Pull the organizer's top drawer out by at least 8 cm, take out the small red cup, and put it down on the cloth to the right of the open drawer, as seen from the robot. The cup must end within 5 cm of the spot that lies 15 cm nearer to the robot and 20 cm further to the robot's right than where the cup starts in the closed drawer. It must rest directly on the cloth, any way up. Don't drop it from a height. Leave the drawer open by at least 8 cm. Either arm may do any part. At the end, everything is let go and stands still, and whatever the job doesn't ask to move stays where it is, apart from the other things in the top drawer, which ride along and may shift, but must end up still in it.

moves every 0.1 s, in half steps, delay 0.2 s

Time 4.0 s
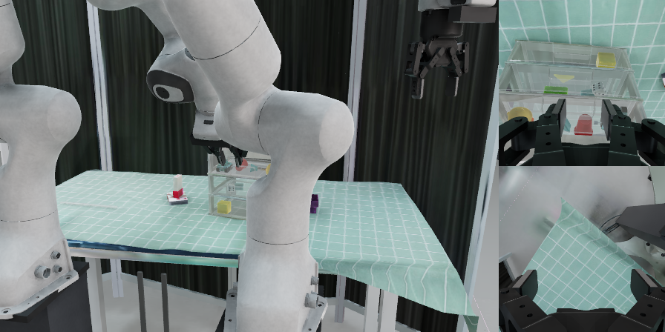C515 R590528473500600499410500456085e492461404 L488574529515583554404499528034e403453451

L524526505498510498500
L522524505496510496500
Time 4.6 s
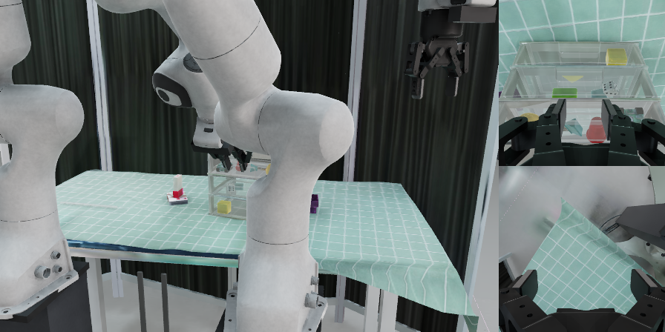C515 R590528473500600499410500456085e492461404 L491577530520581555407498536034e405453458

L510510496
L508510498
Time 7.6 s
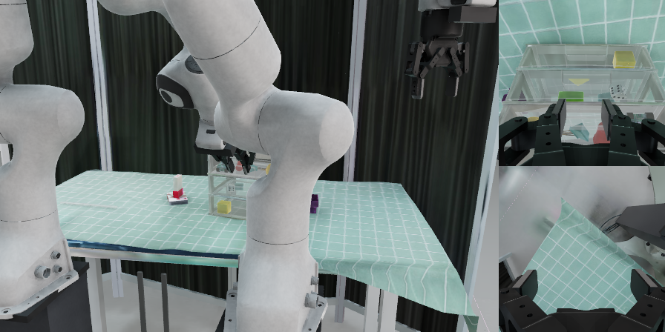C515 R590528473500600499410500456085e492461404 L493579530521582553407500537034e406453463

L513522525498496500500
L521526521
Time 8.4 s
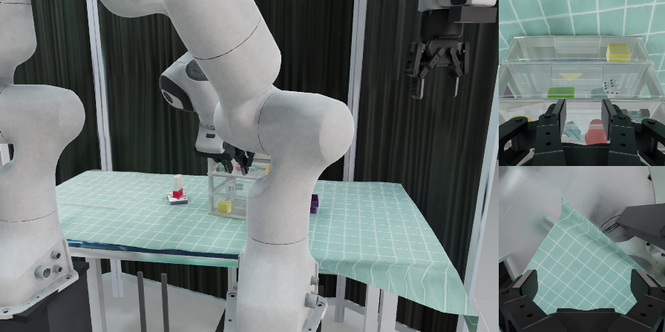C515 R590528473500600499410500456085e492461404 L492581535520580556407498536034e406453470

L519520511494498500500
L518518509494498500500
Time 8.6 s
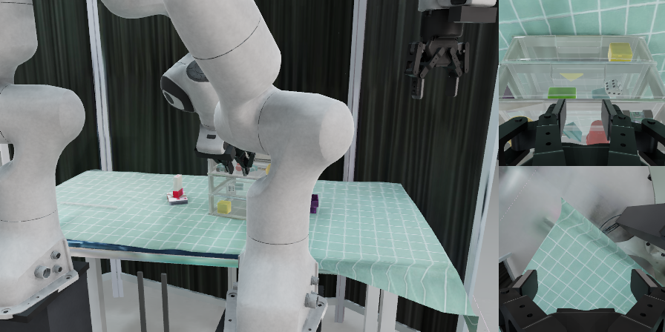C515 R590528473500600499410500456085e492461404 L493582536521581555407499536034e406454472

L518516505
L516516505
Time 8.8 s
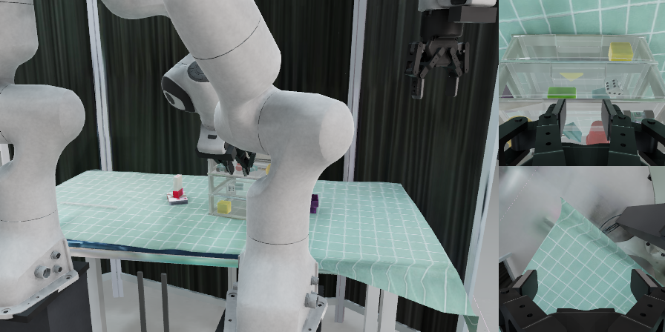C515 R590528473500600499410500456085e492461404 L493582537520581555407499536034e407454473

L516516503
L516516503
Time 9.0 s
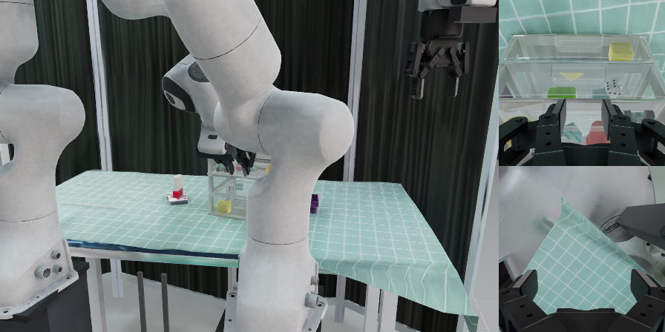C515 R590528473500600499410500456085e492461404 L493582537520581555407499536034e407454473

L516516501
L512514499
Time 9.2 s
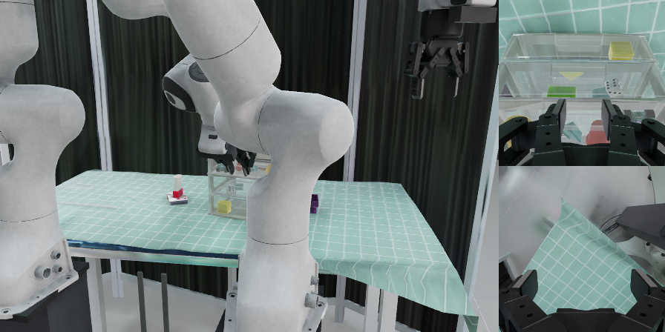C515 R590528473500600499410500456085e492461404 L493582537520581555406499535034e407454473

L510512498
L504508496
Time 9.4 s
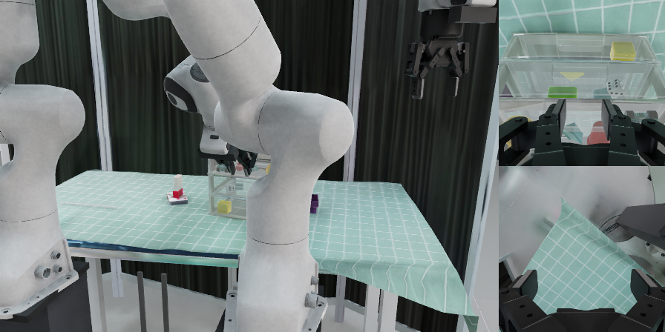C515 R590528473500600499410500456085e492461404 L494583538520581555406500535034e407454476

L500502496
L498498498
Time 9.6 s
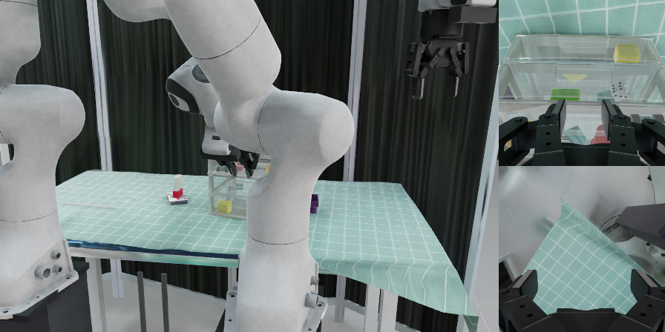C515 R590528473500600499410500456085e492461404 L495584538520582553406500535034e407455478

L496494500
L496494500
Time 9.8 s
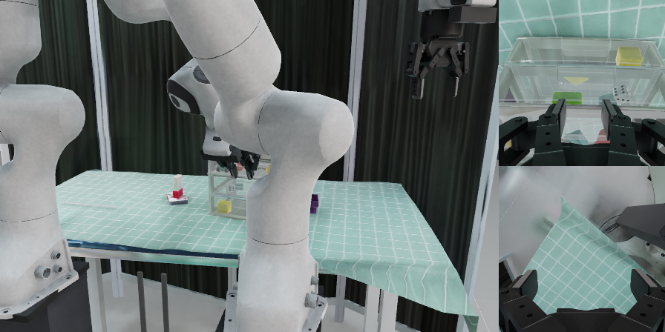C515 R590528473500600499410500456085e492461404 L495585537520583552406501535034e407455480

L496494500
L496494500
L496494500
L496494500
L496494500
L496494500
L494496500
L494498500
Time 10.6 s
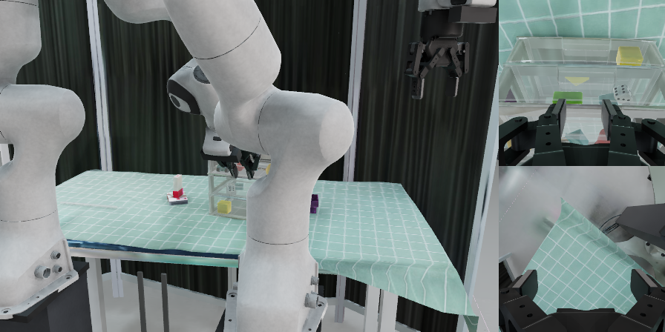C515 R590528473500600499410500456085e492461404 L496584537520582553406501535034e407455479

L494502498
L494504498
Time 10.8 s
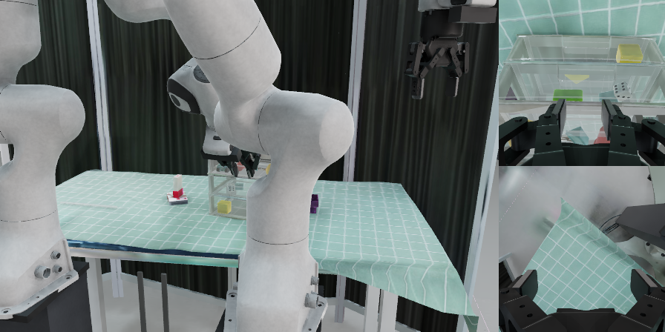C515 R590528473500600499410500456085e492461404 L496584538521582553406500535034e407455479

L496504498
hold
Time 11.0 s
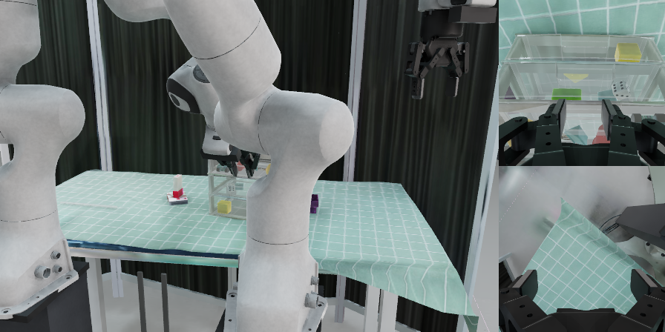C515 R590528473500600499410500456085e492461404 L495584538520582554406500535034e407455478

hold
hold
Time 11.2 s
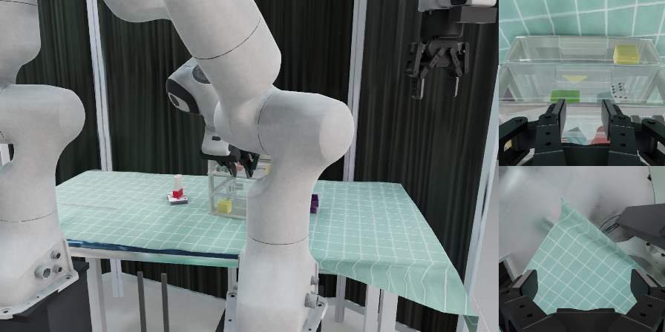C515 R590528473500600499410500456085e492461404 L495584537520582554406500535034e407455478

hold
L504502500500502498508
L506504504500502498508
L506504504498500498513
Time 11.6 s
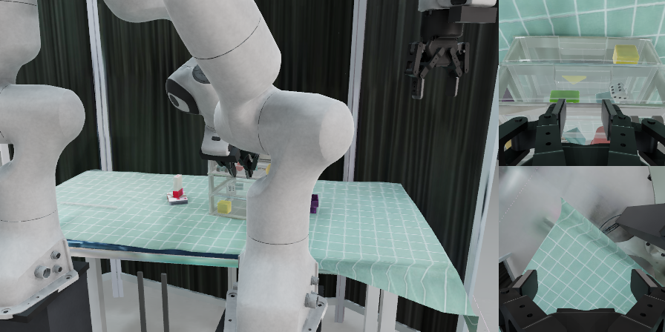C515 R590528473500600499410500456085e492461404 L495584537520582554406500535034e407455478

L506504504498498498506
L506504504498498498505
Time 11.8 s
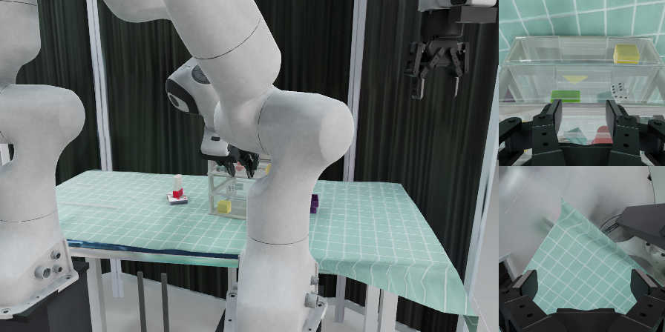C515 R590528473500600499410500456085e492461404 L495584537520582554407499536041e407455478

L504504506
L504504506
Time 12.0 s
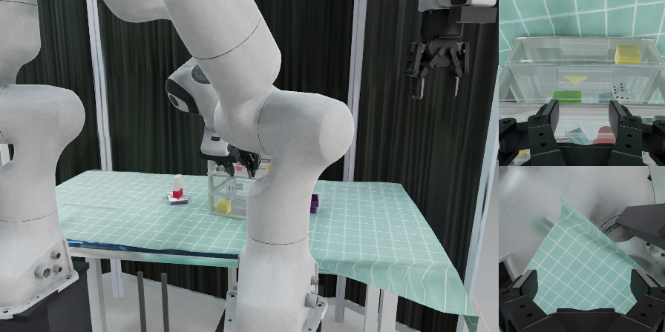C515 R590528473500600499410500456085e492461404 L495584537521582553407500537047e407455478

L504504506
L504504504
L504504504
L504504504
L504504504
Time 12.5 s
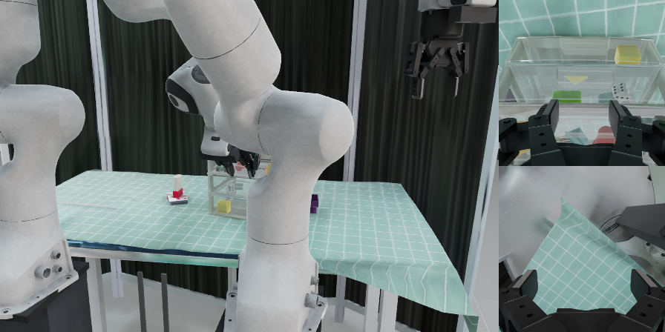C515 R590528473500600499410500456085e492461404 L495584537521582553407500536046e407455478

L506504504
L506504504
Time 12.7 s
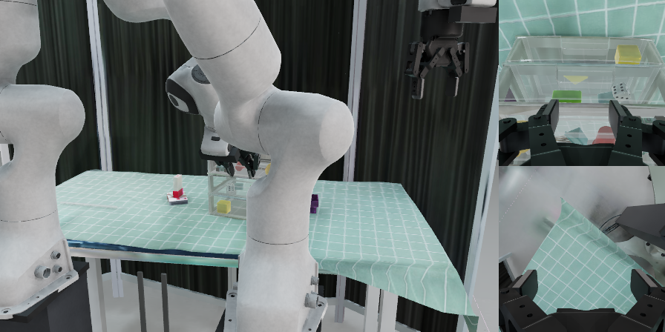C515 R590528473500600499410500456085e492461404 L495584537521582554407500536046e407455478

L504504502500500500510
L504504500500500500510
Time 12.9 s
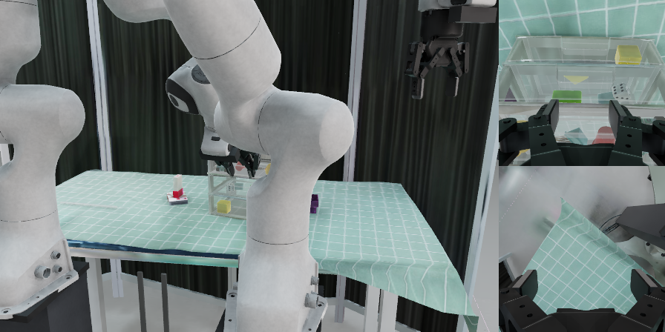C515 R590528473500600499410500456085e492461404 L495584538521582553407500536046e407455479

L502502500500500502510
hold
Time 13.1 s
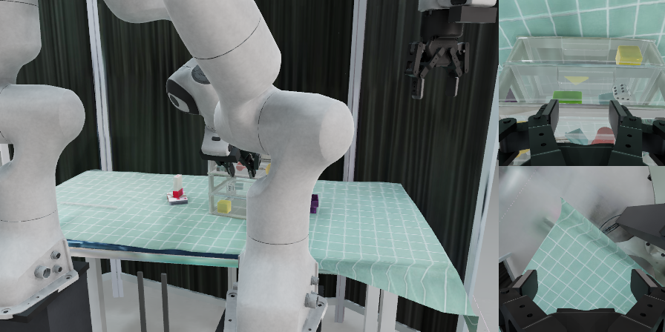C515 R590528473500600499410500456085e492461404 L495585538521582553407501536050e407455480

hold
L500500496
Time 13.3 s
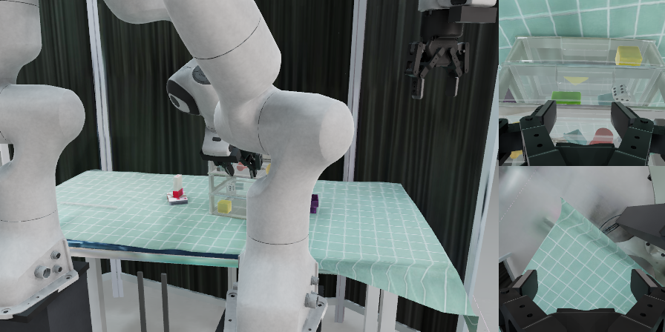C515 R590528473500600499410500456085e492461404 L495585538521582553406501535053e407455480

L500500496
L500500496
L500500496
